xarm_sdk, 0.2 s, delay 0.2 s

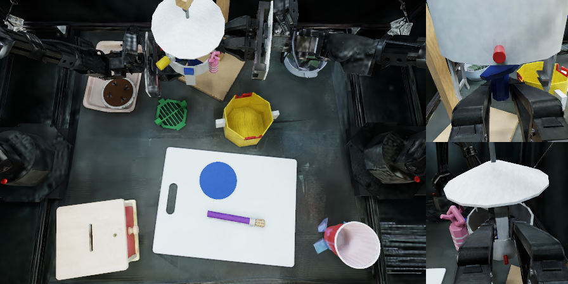R 205 -9 269, 11 99 -2, 99 -11 0, 14. L 217 40 155, 2 -100 8, -100 -2 -7, 17. Camera -117 2 721, 24 -2 -97, -1 -100 1
right.set_servo_cartesian([204.9, -9.1, 268.7, 174.7, -88.9, 89.2])
right.set_gripper_position(175)
left.set_servo_cartesian([217.5, 40.5, 155.3, -40.0, -84.2, 131.2])
left.set_gripper_position(223)

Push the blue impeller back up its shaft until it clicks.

right.set_servo_cartesian([205.0, -8.9, 268.7, 175.9, -88.9, 88.0])
right.set_gripper_position(0)
left.set_servo_cartesian([216.2, 41.5, 180.2, -35.7, -82.8, 126.9])
left.set_gripper_position(0)
